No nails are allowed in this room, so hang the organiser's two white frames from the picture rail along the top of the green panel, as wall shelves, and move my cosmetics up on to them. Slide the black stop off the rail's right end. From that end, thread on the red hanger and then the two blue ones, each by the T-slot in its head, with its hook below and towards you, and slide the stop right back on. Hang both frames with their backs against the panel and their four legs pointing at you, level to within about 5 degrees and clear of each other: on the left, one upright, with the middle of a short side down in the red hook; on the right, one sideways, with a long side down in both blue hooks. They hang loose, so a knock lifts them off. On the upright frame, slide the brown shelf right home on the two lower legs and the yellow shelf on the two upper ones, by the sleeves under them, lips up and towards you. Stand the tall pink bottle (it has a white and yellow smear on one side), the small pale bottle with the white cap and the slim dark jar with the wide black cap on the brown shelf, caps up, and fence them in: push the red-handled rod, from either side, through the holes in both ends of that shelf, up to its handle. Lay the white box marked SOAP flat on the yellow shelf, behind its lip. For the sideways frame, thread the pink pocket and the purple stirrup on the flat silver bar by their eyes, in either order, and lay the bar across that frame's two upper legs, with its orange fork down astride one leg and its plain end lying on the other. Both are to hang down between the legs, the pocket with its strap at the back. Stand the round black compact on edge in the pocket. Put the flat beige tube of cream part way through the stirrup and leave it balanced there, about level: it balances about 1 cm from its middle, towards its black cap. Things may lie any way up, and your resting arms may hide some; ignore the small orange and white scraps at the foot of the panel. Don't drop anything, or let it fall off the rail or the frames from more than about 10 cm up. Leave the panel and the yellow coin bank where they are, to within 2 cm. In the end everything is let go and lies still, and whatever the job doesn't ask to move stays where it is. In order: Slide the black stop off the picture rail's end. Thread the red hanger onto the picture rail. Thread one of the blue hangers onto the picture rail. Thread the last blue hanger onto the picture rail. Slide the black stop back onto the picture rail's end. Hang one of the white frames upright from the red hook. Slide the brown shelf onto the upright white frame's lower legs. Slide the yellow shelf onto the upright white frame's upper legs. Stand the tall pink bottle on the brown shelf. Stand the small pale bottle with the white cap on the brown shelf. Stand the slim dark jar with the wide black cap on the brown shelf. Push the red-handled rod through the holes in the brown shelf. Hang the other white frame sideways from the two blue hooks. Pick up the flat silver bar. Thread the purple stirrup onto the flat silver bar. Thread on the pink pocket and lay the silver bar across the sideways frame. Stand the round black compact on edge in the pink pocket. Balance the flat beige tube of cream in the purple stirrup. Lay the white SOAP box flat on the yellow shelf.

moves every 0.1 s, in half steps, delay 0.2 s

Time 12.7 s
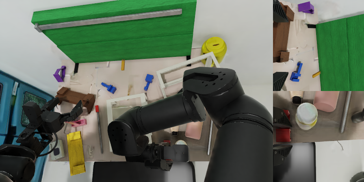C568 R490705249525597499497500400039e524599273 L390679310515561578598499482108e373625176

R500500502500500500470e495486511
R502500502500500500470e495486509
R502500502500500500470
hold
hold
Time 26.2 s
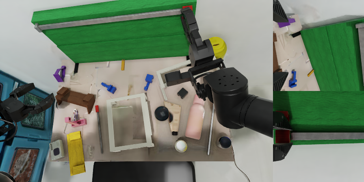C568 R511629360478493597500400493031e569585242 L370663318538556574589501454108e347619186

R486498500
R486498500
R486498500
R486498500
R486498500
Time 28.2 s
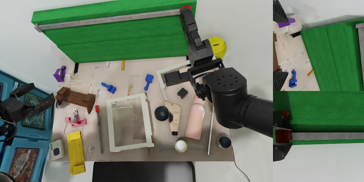C568 R510629360478493597500400492031e568585242 L370663318538556574589501454108e347619186

R517498506
R515498506
R511498505
R511498505
R511498505
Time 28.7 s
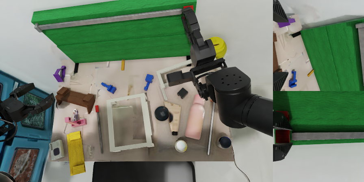C568 R512629360477493597501400492031e569585242 L370663318538556574589501454108e347619186

R511498505
R511498505
R511498505
R509498505
R509498505
R509498505
R509498505
R509498505
R509498505
R509498505
R504498503
R500498502502500500490
R497498504
R493498505
R489498506
R484498504
R482498502
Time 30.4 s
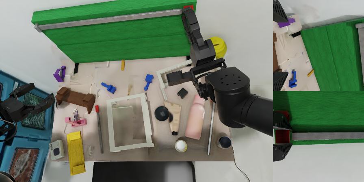C568 R512629360477492597500400492031e569585242 L370663318538556574589501454108e347619186

R478498501
R478498501
R478496501
R482496500
R482496498
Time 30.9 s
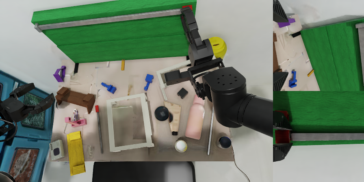C568 R511630361478492597500400492031e568586243 L370663318538556574589501454108e347619186

R484494498
R484494500
R484496500
R484496498
R484494498
R484494498
R484496500
R484496500
R484494498
R484494498
R484496498
R492496499
R498496500500500502490
R504498499
R506498501502502500490
R510496499502502502490
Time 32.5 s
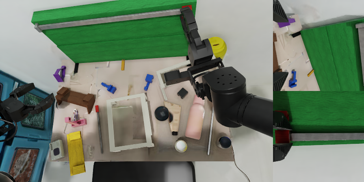C568 R511630361478492597500400492031e568586243 L370663318538556574589501454108e347619186

R512494498
R512494498500500502490
R506494499501500504490
hold
hold
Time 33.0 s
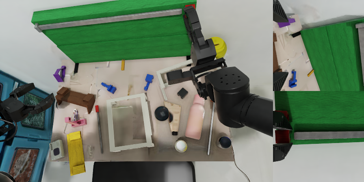C568 R513629361480491598502400492031e569585242 L370663318538556574589501454108e347619186

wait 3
R498500500
hold
R492500501
R484500502
R484500502
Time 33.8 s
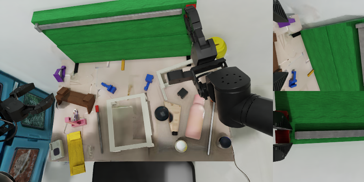C568 R513629361480491598502400491031e568586242 L370663318538556574589501454108e347619186

R480500501
R478498501
R478498501
R478498501
R480498501
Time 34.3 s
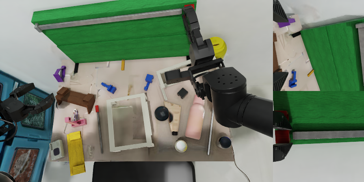C568 R511629361480491598502400491032e568586243 L370663318538556574589501454108e347619186

R480498499
R478498501
R486500500
R490500499
R490500499
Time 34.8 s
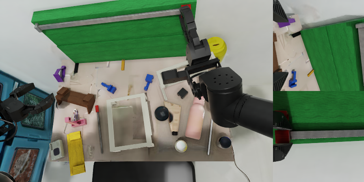C568 R510628361480491598502400491032e567587244 L370663318538556574589501454108e347619186

R490500499
R490500499
R490500499
R490500499
R490500499
R490500499
R490500499
R490500499
R490500499
R490500499
R498502500502498500490
R504502501
R508502501502502500490
R512502500
R518504500
R518506502502500498490
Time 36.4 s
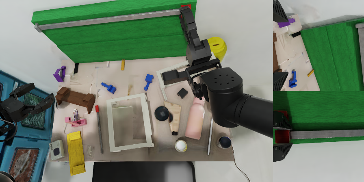C568 R510628361480489597503401489032e567587243 L370663318538556574589501454108e347619186

R516506502
R516508502
R516506502
R514506502
R512506502
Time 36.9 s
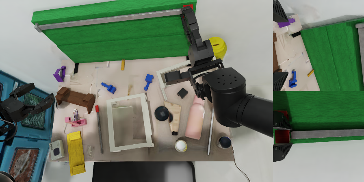C568 R512628361479488597503401488032e567587243 L370663318538556574589501454108e347619186

R510506503
R510506503
R510506503
R510506503
R510506503
R510506503
R510506503
R510506503
R510506503
R510506503
R506504501
R500504502
R497504504
R495506505
R490506503
R486506502
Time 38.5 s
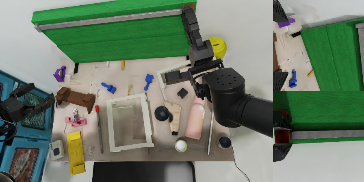C568 R512628361480488597502401488032e567587243 L370663318538556574589501454108e347619186

R484506502
R482506500
R482504500
R482504500
R484504500
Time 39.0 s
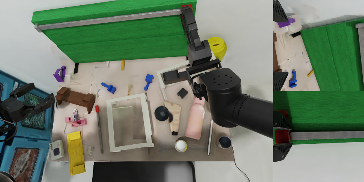C568 R511629361481488597501401488032e566588244 L370663318538556574589501454108e347619186

R486502500
R490502499
R490502499
R490502499
R490502499
R490502499
R490502499
R490502499
R490502499
R490502499
R490502499
R490502499
R498500500
R504500499500500500490
R508500499
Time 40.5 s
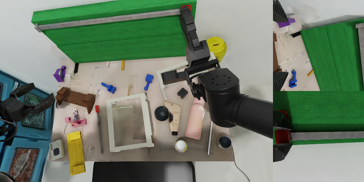C568 R510629361481488597501401488032e566588244 L370663318538556574589501454108e347619186

R512502496498500498490
R513502494492500497490
R509502493488498498490
R503502492486496498490
R501504492488496500490
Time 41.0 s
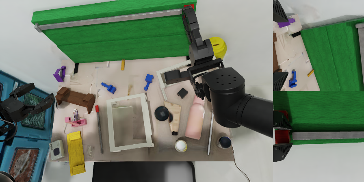C568 R513628361480492598500400492032e568586242 L370663318538556574589501454108e347619186

R497502494492496499490
R495506495494498499490
R495506495
R495508495
R496508497
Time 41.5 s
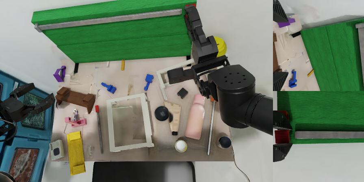C568 R513628360479498598500400498032e570583240 L370663318538556574589501454108e347619186

R496508497
R496508497
R496508497
R496508497
R496504497
R496502499
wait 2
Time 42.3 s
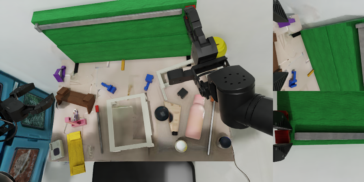C568 R513629360479499598499400499032e570583240 L370663318538556574589501454108e347619187

hold
R500500500502500500490 L517494504499502496500
R504500501504502499490 L533486508499506492500
R504500501506502501490 L570468513496514484500
R502502500506502503490 L597456517495518476500
R500504500506502503490 L612444523497520474500
R498504500508502503490 L616446523495520474500
R500504500508504503490 L620442522494522473500
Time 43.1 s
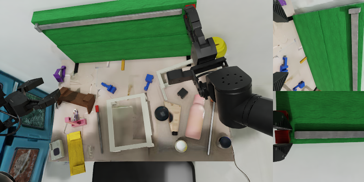C568 R513628360480493598501400493032e569585242 L388656321554551567582484445108e347622195

R500506500506504503490 L620442522494522473500
R500504500 L616444525494522473500
R502504502502502502490 L618444524494522473500
R504502501 L618444522494520473500
R502504500 L618444522494520473500
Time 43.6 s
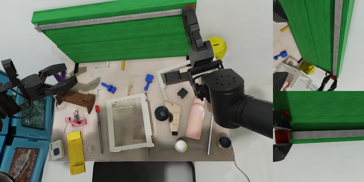C568 R512628361482487597503401487032e567587243 L419642327577538551563462433108e353629214

L616446523494522473500
L618446522494522471500
L612448519492520473500
L607452518493520475500
L579464514496514482500
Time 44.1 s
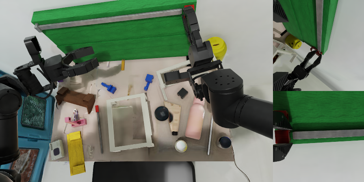C568 R512629361482487597503401487032e567588243 L449628332592519534538444426108e365632233

L554476509496508488500
L523488505499504494500e498494518
L508496501e487494508
L498506502
hold
